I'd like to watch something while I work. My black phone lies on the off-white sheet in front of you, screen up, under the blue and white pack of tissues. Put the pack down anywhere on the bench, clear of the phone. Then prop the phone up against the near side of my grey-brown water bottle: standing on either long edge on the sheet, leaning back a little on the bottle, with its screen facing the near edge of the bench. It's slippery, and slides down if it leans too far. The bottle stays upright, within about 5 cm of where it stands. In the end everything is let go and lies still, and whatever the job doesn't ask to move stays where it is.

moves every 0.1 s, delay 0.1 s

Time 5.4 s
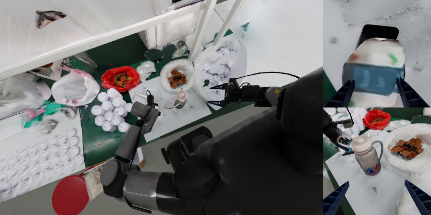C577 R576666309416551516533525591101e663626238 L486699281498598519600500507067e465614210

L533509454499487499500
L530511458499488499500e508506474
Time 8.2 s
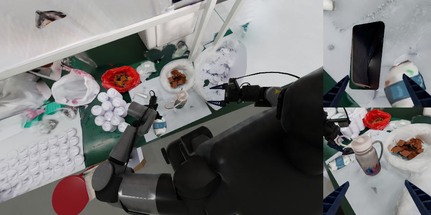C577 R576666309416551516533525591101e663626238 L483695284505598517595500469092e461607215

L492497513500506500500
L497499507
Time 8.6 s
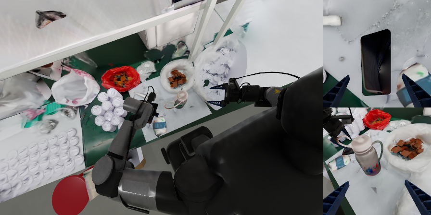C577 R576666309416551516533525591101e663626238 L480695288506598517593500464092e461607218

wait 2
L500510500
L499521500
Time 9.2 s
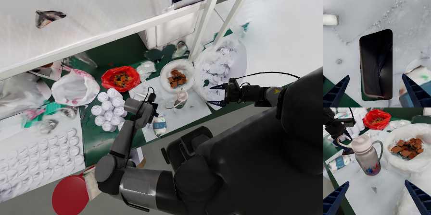C577 R576666309416551516533525591101e663626238 L480702288506598517593500464092e463610219

L500523498
L500513499
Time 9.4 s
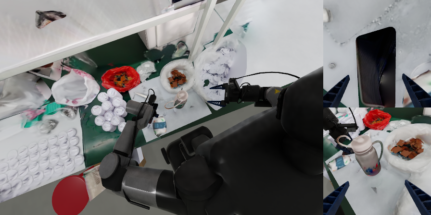C577 R576666309416551516533525591101e663626238 L480707288506598516593500464092e465613219

L500505501
L501502500
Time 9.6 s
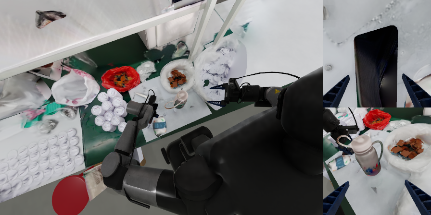C577 R576666309416551516533525591101e663626238 L480708288506598516593500464092e465613219

L500501500
hold
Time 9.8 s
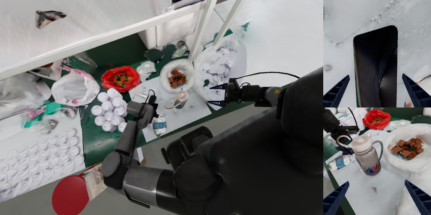C577 R576666309416551516533525591101e663626238 L480708288506598516593500464092e465614219

L500501500500501500460
L500501500500501500460
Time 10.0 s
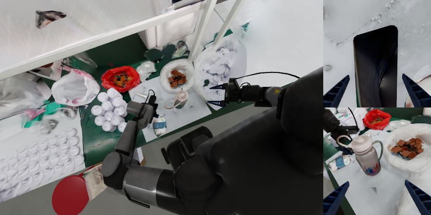C577 R576666309416551516533525591101e663626238 L480708288506598516593500464078e465614220

L500500500500500500460
L500500500500500500460
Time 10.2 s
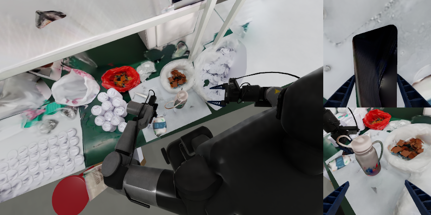C577 R576666309416551516533525591101e663626238 L480708288506598516593500464071e465614220

L500500500500500500460
L500500500500500500460
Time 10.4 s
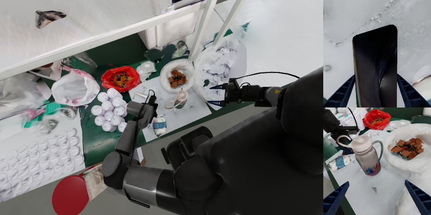C577 R576666309416551516533525591101e663626238 L480708288506598516593500464071e465614220

L500494500
L500489500
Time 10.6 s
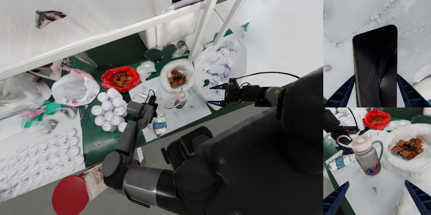C577 R576666309416551516533525591101e663626238 L480708288506598516593500464071e465613219

L500476497501502502490
L501465494503504504490
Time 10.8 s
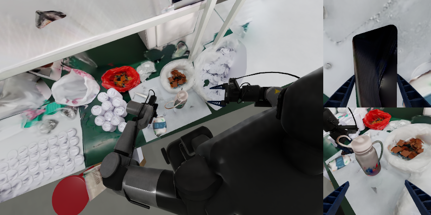C577 R576666309416551516533525591101e663626238 L481704287506599516593501463071e464611218

L503458482506509509490
L505456471507513514490
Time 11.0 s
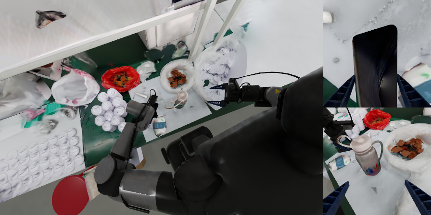C577 R576666309416551516533525591101e663626238 L481695284501598521591508458071e461606213

L512464472508515514490
L516472479510516512490
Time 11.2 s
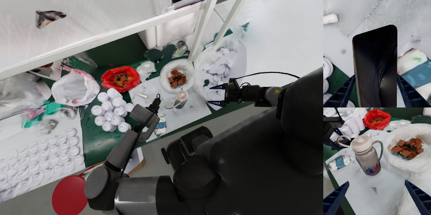C577 R576666309416551516533525591101e663626238 L483687279492596527584521450071e459601207

L523487486511517509490
L528497493512517508490
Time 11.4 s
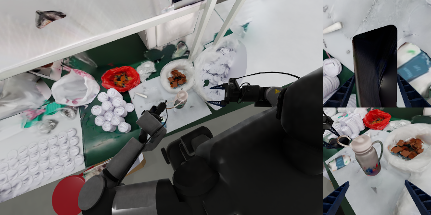C577 R576666309416551516533525591101e663626238 L486684276489592537575532442071e459599202

L533503497513517507490
L535504499513518506490
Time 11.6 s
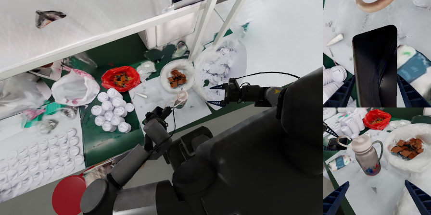C577 R576666309416551516533525591101e663626238 L492684276489587547565543437071e461602198

R496502496499499499495 L534505498513518506490
R493504491498497499495 L533505498513517507490e616571400
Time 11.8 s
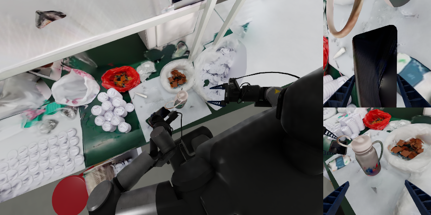C577 R576667309416552516533526591100e663626239 L501685277493582556552551432071e468609190

R485508481495493499483 L528505497515514507490e644557401
R480512474493490499485 L522506494517515510490e630527421
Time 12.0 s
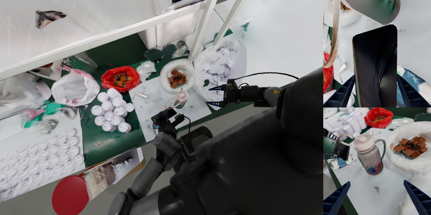C577 R573668305416553511529528591091e663627240 L509685279500578563544557430071e484619177

R476513471493489499478 L520507492519516512490e603504440
R476513470492489499485 L523508491519516512490e568491460
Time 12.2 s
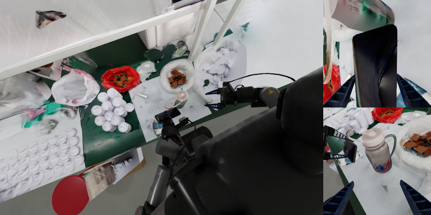C577 R568671299416554501522533592077e662629243 L514685279503569572531568434071e501622166

R476513469492488499478 L528508492517516510490e533489479
R477514470492488498484 L530507495513516508490
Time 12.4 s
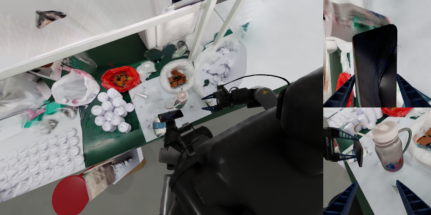C577 R564674293417555491515538591063e660631247 L519687278507559580518579441071e509620161

R479512474493490499481 L528504500512515506490
R480510477494491499488 L525503501511514506490
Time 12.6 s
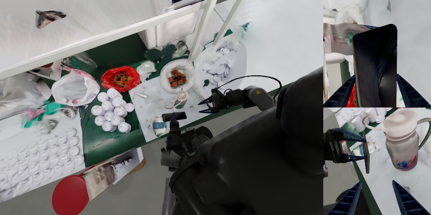C577 R559676287418555482509543590050e658633250 L525688277514552584508584447071e509619161

R486507483496494499490 L517502501507510504490
R490503490497496500495 L510501501504506502490
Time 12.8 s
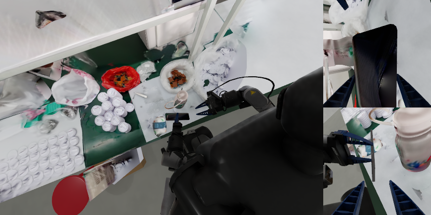C577 R556678283420555476504546589043e656635252 L529689277519548586501587451071e507620161

R496502495e503500508 L504499502503503502490
R498501499e505498506
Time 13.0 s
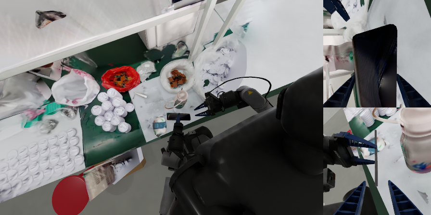C577 R555678282420554474503547588040e656635254 L530689277521547586499588452071e507620162

hold
hold
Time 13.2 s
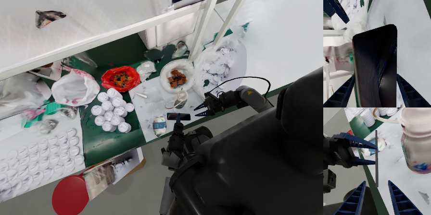C577 R555678282420554474503547588040e656635254 L530689277520547586499588453071e507620162

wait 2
R496504498
R491507497
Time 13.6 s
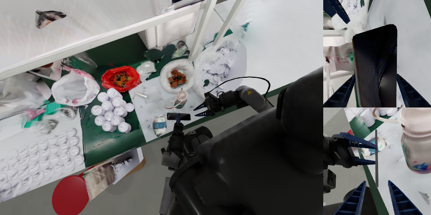C577 R555679282420554474503547588040e656635254 L530689278520546586498588453071e507620162

R481513494500500500493
R474517491500500500493
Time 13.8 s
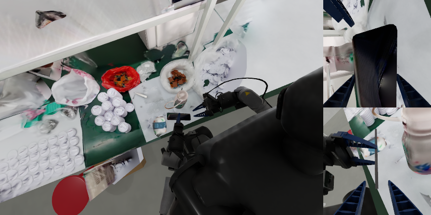C577 R552682281421555474504547588038e653637254 L530689278520546586498588453071e507620162

R473517490500500501492
R475516491500500501495
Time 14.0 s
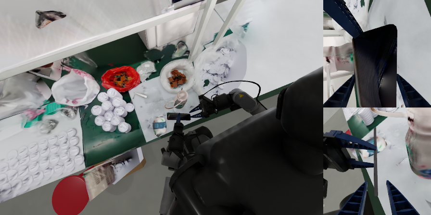C577 R546685279420555474504547588032e650638254 L530688278521546586498588453071e507620162

R483511494
R489506496
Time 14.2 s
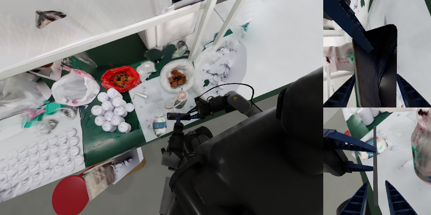C577 R542688278420554474504548588030e647640253 L530688278521546586498588453071e507620162

R495503499500500500470e500500506
R498501499500500500470e503500506
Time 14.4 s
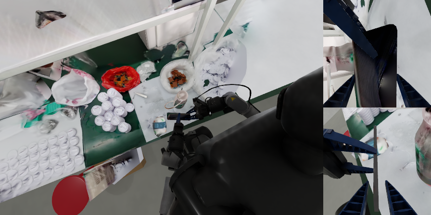C577 R541688278420554474504548588016e646640254 L530688278521546586498588453071e507620162

R500500500500499500484
R500501500500500500493
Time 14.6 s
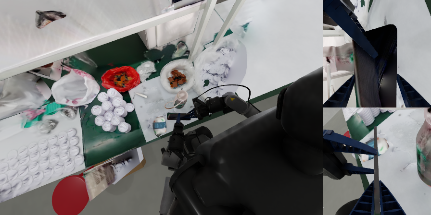C577 R541688278420554474503548588008e647640255 L530688278520546586498588453071e507620162

R500501500501500500493
R500501500501500500493
